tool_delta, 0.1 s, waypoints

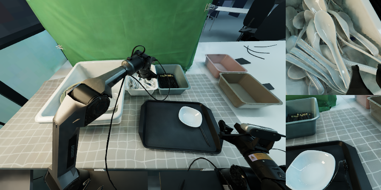R 365 401 177, 15 35 93, 98 6 -18, 62. L 19 392 495, 12 84 53, 92 10 -37, 29. Camera 545, -1 75 66, 100 2 0

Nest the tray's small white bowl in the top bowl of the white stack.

R502531497481501505483 L488547482503507542506
